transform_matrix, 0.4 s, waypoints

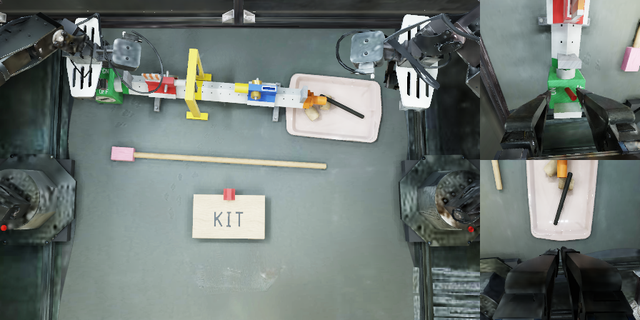R 214 -278 214, -1 8 -100, 100 -9 -2, 0. L 264 286 101, 0 -8 -100, -100 1 0, 36. Camera -1 4 897, 10 -1 -99, 0 -100 1
right matrix: 0.087 0.996 -0.015 0.214 0.993 -0.086 0.076 -0.278 0.074 -0.021 -0.997 0.214; gripper: 0.000
left matrix: -0.013 -1.000 -0.005 0.264 -0.996 0.013 -0.085 0.286 0.085 0.004 -0.996 0.101; gripper: 0.036

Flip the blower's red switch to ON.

right matrix: 0.089 0.996 -0.013 0.214 0.993 -0.088 0.074 -0.278 0.072 -0.020 -0.997 0.214
left matrix: -0.005 -1.000 -0.003 0.280 -0.996 0.005 -0.086 0.290 0.086 0.002 -0.996 0.105
